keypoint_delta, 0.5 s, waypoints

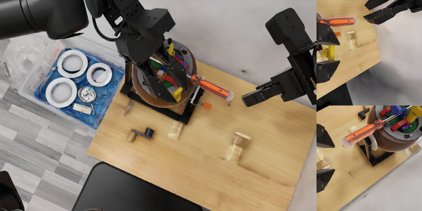R 232 647 175, -25 97 4, 84 19 51, 43. L 40 603 172, 53 68 -51, -68 -2 -74, 31. Camera 884, 0 97 23, 100 0 0

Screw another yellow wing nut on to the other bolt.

R500500500496500497504501502 L471485533530506538485504495
